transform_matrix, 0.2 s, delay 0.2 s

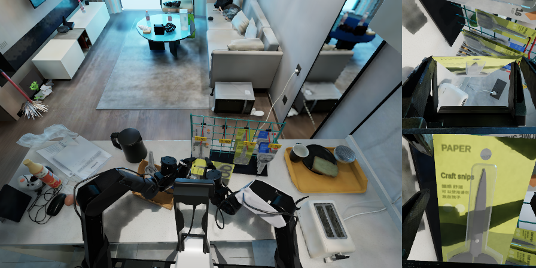R 391 -21 241, 87 28 -41, 47 -18 86, 100. L 390 30 252, 67 -57 -48, 48 -17 86, 83. Camera -43 -19 1051, 62 2 -79, 6 -100 1
right matrix: -0.172 0.471 0.865 0.391 0.943 -0.176 0.283 -0.021 0.285 0.864 -0.414 0.241; gripper: 0.100
left matrix: 0.574 0.477 0.665 0.390 0.803 -0.172 -0.570 0.030 -0.158 0.862 -0.482 0.252; gripper: 0.083

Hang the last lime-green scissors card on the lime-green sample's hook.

right matrix: -0.171 0.473 0.864 0.391 0.944 -0.174 0.281 -0.021 0.283 0.864 -0.417 0.240; gripper: 0.060
left gripper: 0.042
